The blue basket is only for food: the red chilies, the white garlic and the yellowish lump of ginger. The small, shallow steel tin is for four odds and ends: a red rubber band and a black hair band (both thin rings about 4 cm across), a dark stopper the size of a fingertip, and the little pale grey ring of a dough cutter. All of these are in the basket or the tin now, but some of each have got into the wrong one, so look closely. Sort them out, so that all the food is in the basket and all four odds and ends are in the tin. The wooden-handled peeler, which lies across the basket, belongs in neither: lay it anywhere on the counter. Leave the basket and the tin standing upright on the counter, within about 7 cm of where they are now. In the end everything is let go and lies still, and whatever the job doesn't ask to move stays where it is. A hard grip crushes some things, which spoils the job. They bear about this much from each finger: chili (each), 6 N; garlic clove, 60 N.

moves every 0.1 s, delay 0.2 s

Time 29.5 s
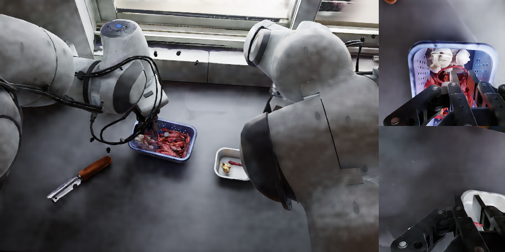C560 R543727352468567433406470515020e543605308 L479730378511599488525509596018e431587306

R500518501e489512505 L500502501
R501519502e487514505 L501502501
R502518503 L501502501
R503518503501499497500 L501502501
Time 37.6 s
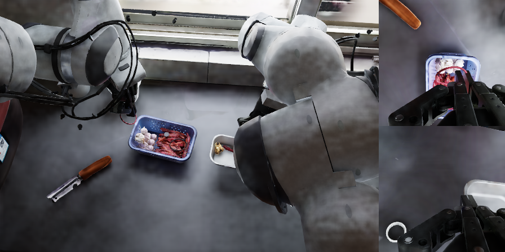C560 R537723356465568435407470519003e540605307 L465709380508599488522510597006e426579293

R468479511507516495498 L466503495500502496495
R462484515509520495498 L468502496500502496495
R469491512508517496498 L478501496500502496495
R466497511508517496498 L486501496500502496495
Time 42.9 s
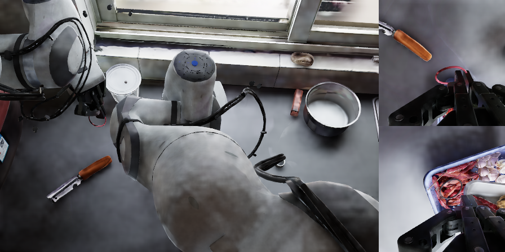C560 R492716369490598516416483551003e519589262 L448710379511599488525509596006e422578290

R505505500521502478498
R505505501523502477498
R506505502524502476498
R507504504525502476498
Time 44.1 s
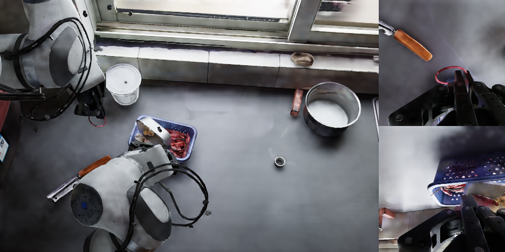C560 R488720362536568564412502547003e495631218 L448710379511599488525509596006e422578290

R509493509508503492498
R509493508505503495498
R510494506504503496498
R510495504503503497498
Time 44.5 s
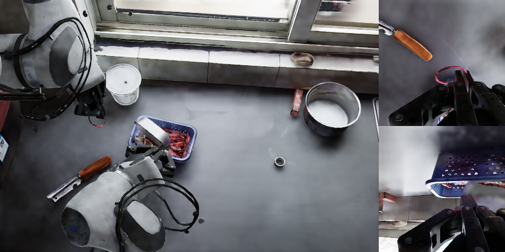C560 R487719363541558571412505547003e494644212 L448710379511599488525509596006e422578290

R510496504503503496498
R509498503502503497498
R507499503502502498498
R504499503
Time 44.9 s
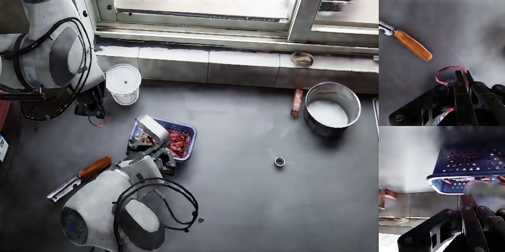C560 R488718364543556571413506548003e494644212 L448710379511599488525509596006e422578290

R502500503
hold
hold
hold
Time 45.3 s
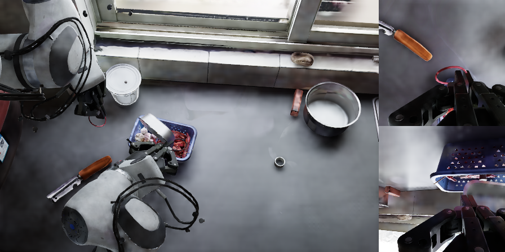C560 R490718364545554571413506550003e494645212 L448710379511599488525509596006e422578290

R498501499
R498501499
hold
hold
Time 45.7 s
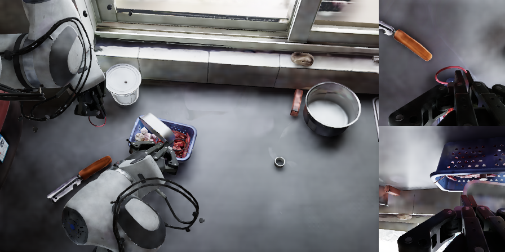C560 R490718364545554572413506549003e494646212 L448710379511599488525509596006e422578290

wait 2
R500498499497499501498
R501496499494499503498
R502492498487497506498
R504489497480495509498
R507488494474493513498
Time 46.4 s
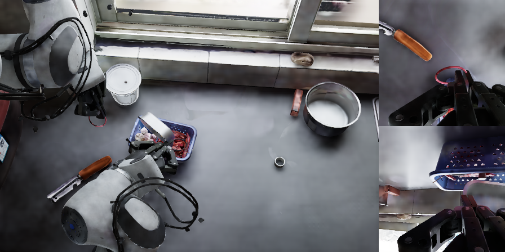C560 R490717365544554571413506549003e494644213 L448710379511599488525509596006e422578290

R510489491470493516498
R514492486468493518498
R514494483468492519498
R515497481469492519498
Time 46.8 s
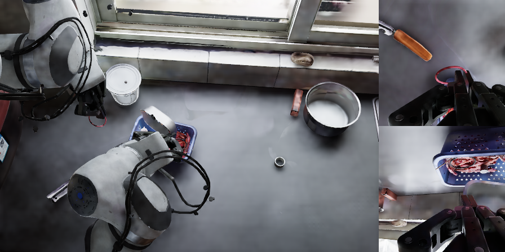C560 R492712367539568562411509545003e495627221 L448710379511599488525509596006e422578290

R516499480470491519498
R518500479471491518498
R520501478471491518498
R521501478471491518498
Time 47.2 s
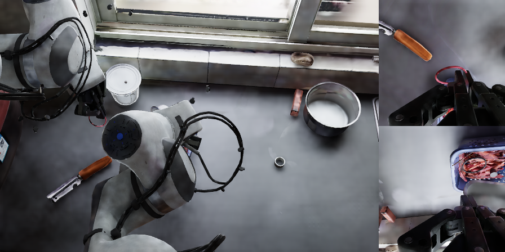C560 R499709365525587543408508538003e506602236 L448710379511599488525509596006e422578290

R521502479472491518498
R522503480472490518498
R522503482473490518498
R521503484474490518498
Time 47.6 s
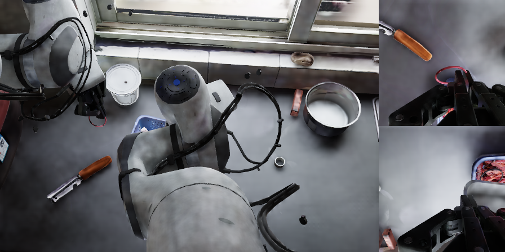C560 R509709362512597519406505533003e520587249 L448710379511599488525509596006e422578290

R518501488475490519498
R515501491476490519498 L509501497501499499495
R513501494476490519498 L519501495
R508503497479491518498 L533501492502499499495
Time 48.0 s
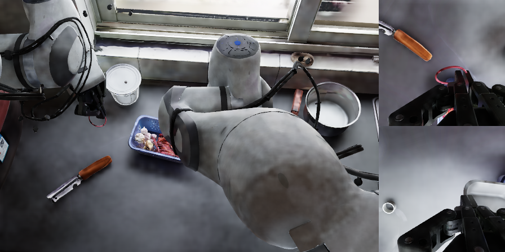C560 R521712357499600492404501527003e533581263 L448710379511599488525509596006e422578290

R505506500482492517498 L543501489503498498495
R501509503486493514498 L542501489503498498495
R500514505486493512498 L542502487503498498495
R499516506486493512498 L541503486503498498495
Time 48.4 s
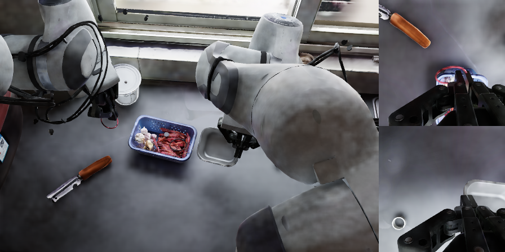C560 R530713353486594468403493523003e536583275 L457710377511599488524509597006e424578290

R498516508487493512498 L538503487503498498495
R499519510486493514498 L540503487503498498495
R499520511485493515498 L542503487503498498495
R495516513489494514498 L531503490503498498495
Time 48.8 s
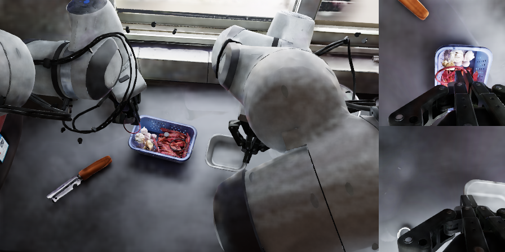C560 R535717352481586452403490521003e532591286 L471710374512599490523507597006e427578289

R493517515489495514498e493543542 L529503490503498497495
R490516514490495514498 L527503491503497497495
R487511514493495513498 L519503493503498498495
R487514513497496512498 L516503494503498498495
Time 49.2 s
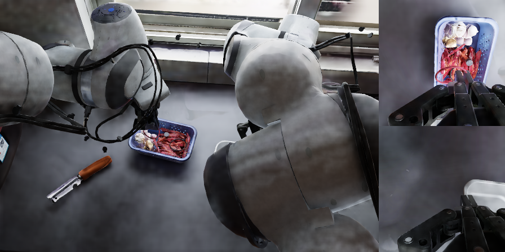C560 R539722351477575438403487520003e531601299 L482710371513599491522505597006e429578289

R486515512500497511498 L513503495503498498495
R485513510502498510498 L511503495503498498495
R484509510503499510498 L508503495502498498495
R483507510504499510498 L506503495502498498495
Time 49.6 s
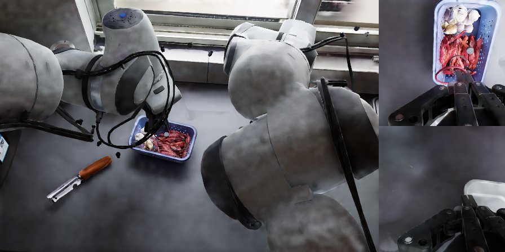C560 R541729352477570432403486519003e530610306 L488710370515599493521503598006e430578289

R483506511504499510498 L504503496502498498495
R483507512504499510498 L503503497503498498495
R484508513504499510498 L503503496503498498495
R484507513505499510498 L503503496503498498495
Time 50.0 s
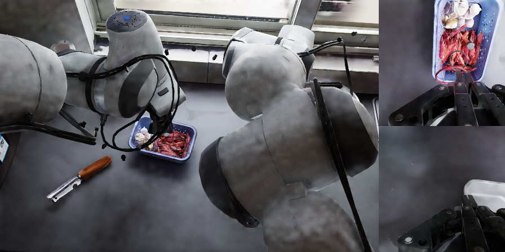C560 R541731351477569431403485519003e529612307 L489710369515599494520503598006e430578289

R484506513505499509498 L501502496
R483507513505500509498 L500502496
R483506513505500509498 L499501497
R483506513505500508498 L499501497
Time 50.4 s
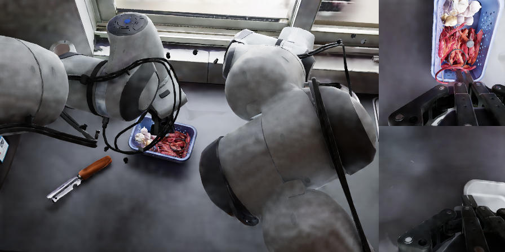C560 R541732351476568431403484518003e530613308 L490710369516599495519502598006e431578288

R484505513505499508498 L499501496
R484505513505499508498 L499499497
R484505513505499508498 L499498497
R484505512505499508498 L499496499
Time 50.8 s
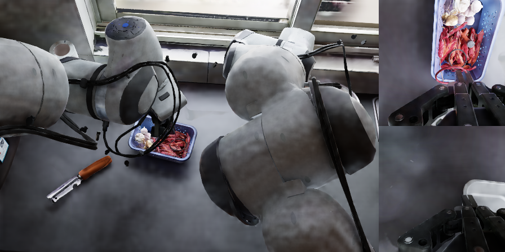C560 R541733351476568431403484519003e530613308 L490711369517598496518500598006e431578288

R487504510504499507498 L499496499
R492501507503500505498 L499496499
R496499505502500503498 L499498499
R498499502
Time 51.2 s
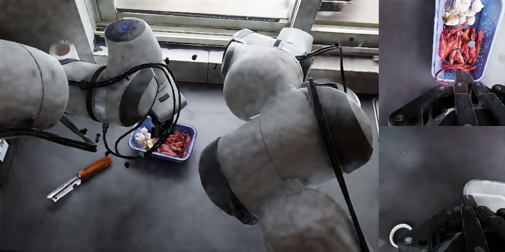C560 R538734353473569433404478517003e529614308 L490711368517598497518500598006e431578288

hold
hold
hold
hold
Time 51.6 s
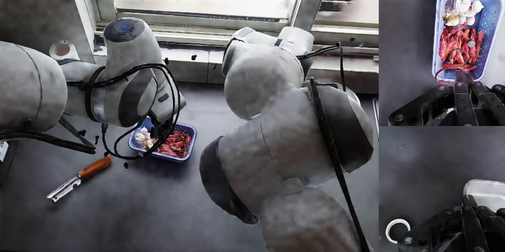C560 R537734354471569434404476517003e530614309 L490710368517598498518499598006e430578287

hold
hold
hold
hold
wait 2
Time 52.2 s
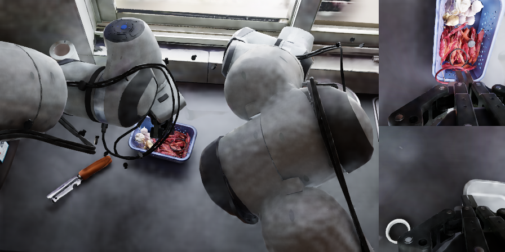C560 R537734354471569434404476517003e530614309 L490710368517598497518499598006e430578287

R499499499500500500518
R499499499500500500518
R499499499500500500518
R500499499500500500506
hold
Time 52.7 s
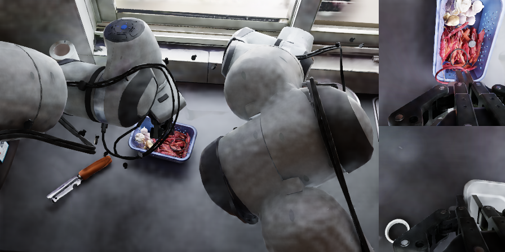C560 R537734354471569434404476517017e530614309 L490710368517598497518500598006e430578287

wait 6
R503494499
R505488499
R510480500505501497500
R516473500509502494500
R520474499515502491500 L512502499499500498495
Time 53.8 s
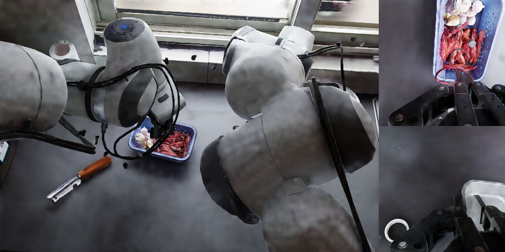C560 R537733355471570435404476517020e530613308 L490710368517598497518500598006e430578287

R522477497519501489500 L524503496499500495495
R521483494518501489522 L537506493499500494495
R519489492516501489522 L546507492499500494495
R518493492514501490521e495474464 L550509492500500495495
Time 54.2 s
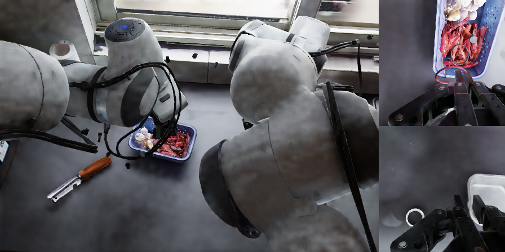C560 R543727358474582449404480517021e529604300 L493711367520598496518500598006e431578288

R515496493509500492509e495484475 L539507496500499496495
R515498496509500492500 L538512497500498496495
R516500500510501491500 L539515497500496496495
R517500502512501491500 L544519496500496496495
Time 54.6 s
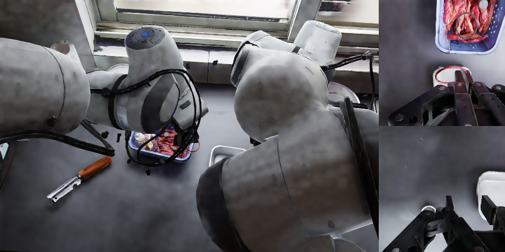C560 R548725357480591463402485516042e528595289 L507713363525597494521501598006e434580292

R512499501510501493500 L537516496500496497495
R510499501511501493500 L532524497500496497495
R510500503513502493500 L527532499500496497495
R511501505514502493500 L525537500500496497495
